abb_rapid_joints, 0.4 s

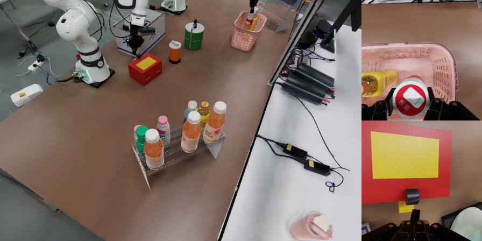R joints 15 -32 46 -168 18 125 52, 160 -342 132, -6 -31 -95, -18 -93 31, 0. L joints -18 21 -3 -97 7 129 -22, 679 312 268, 21 1 -98, 0 -100 -1, 51. Camera 867 -1152 877, -24 54 -81, 88 47 5
T_ROB_R: MoveAbsJ [15.4,-31.9,45.8,-167.5,17.5,124.6,51.7], vmax, fine, tool0;
T_ROB_R: g_MoveTo 0.0;
T_ROB_L: MoveAbsJ [-17.6,21.1,-3.4,-96.6,6.7,129.1,-22.2], vmax, fine, tool0;
T_ROB_L: g_MoveTo 51.3;

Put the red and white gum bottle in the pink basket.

T_ROB_R: MoveAbsJ [11.1,-24.9,51.7,-169.0,17.5,133.2,54.0], vmax, fine, tool0;
T_ROB_R: g_MoveTo 0.4;
T_ROB_L: MoveAbsJ [-18.2,26.9,-2.6,-100.3,8.1,139.1,-24.7], vmax, fine, tool0;
T_ROB_L: g_MoveTo 10.9;
